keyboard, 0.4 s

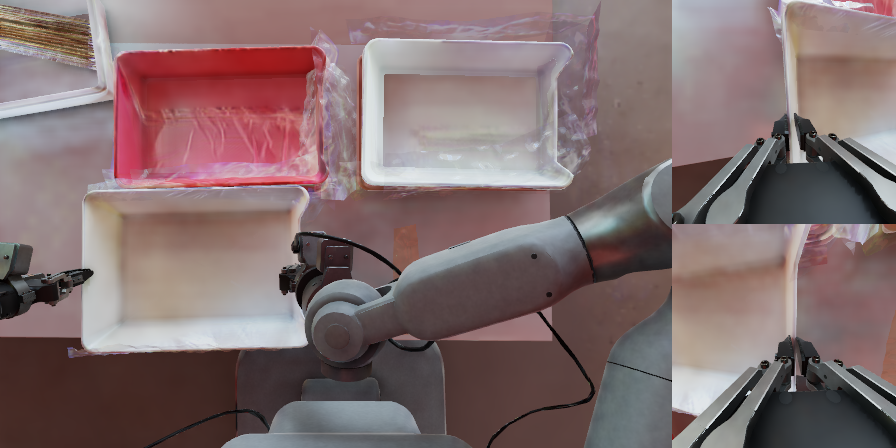R -61 796 -42, -24 96 12, 97 24 2, 9. L -416 766 -51, 24 95 18, 97 -25 2, 10. Camera 933, 0 100 4, 100 0 0

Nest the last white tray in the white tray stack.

R> d62 r65 w58 x9 L> d62 r64 w59 x10
